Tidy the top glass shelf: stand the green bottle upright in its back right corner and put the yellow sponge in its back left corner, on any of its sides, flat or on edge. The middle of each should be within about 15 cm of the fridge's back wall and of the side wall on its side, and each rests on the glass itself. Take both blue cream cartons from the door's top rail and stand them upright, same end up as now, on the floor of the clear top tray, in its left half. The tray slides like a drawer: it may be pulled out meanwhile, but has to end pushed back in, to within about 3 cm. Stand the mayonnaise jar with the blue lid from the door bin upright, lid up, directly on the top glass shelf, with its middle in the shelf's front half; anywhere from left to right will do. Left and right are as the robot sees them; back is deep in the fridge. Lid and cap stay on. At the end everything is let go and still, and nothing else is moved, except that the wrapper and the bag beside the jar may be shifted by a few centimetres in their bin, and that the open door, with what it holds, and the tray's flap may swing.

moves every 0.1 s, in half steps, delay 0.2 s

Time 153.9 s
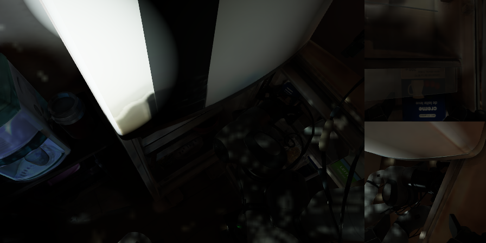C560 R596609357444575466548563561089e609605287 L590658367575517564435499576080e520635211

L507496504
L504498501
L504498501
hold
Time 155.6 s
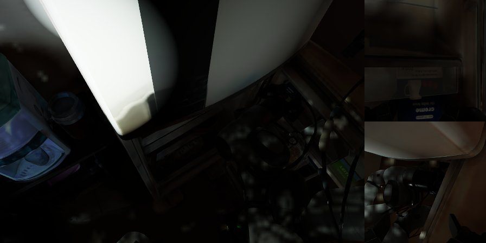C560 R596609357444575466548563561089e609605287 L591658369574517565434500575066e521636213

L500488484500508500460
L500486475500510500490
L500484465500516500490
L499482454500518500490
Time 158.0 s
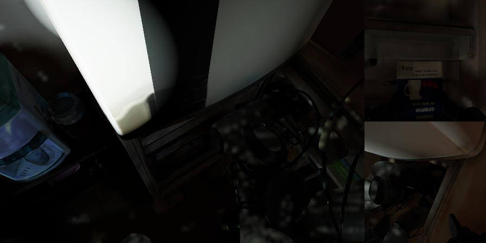C560 R596609357444575466548563561089e609605287 L591647361581518556443501582066e514628210

L501494502
L501494502
L501494502
L501494502
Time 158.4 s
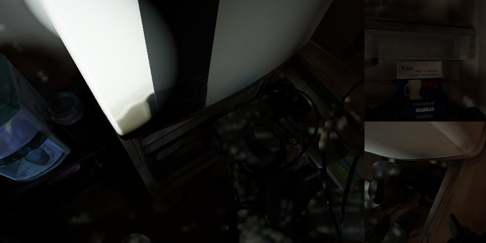C560 R596609357444575466548563561089e609605287 L591647360581518555444501583066e513627210

L501494502
L501494502
L501494502
L501494502
L494496499
L487496493
L474496487
L465498481
L456498479
L452496478
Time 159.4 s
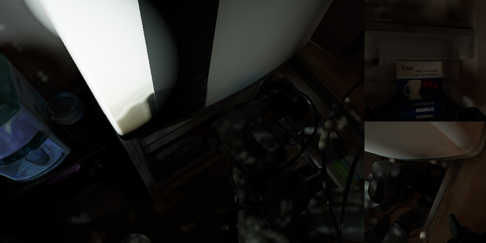C560 R596609357444575466548563561089e609605287 L590647360582518555444501583066e513627209

L448496477
L448496477
L448496477
L450496475502496500490
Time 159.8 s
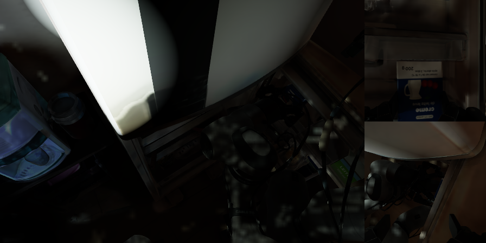C560 R596609357444575466548563561089e609605287 L584647357582518555444501583066e510626205

L461498482
L465502483
L467506484
L468510486499496504490
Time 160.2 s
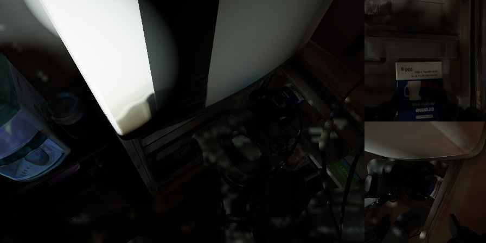C560 R596609357444575466548563561089e609605287 L579645354581516556443500582066e507625201

L474514487
L479524486499496506490
L481536485496496507490
L479540485496496507490
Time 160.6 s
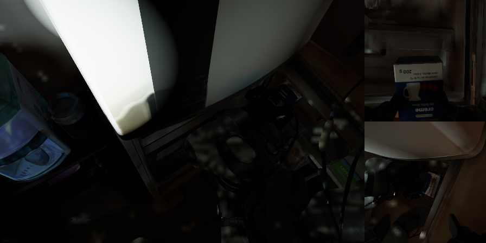C560 R596609357444575466548563561089e609605287 L575642353581514557443501582065e505624199

L477538484496496507490
L479536485496496507490
L482536487496496507490
L488536491496498507490
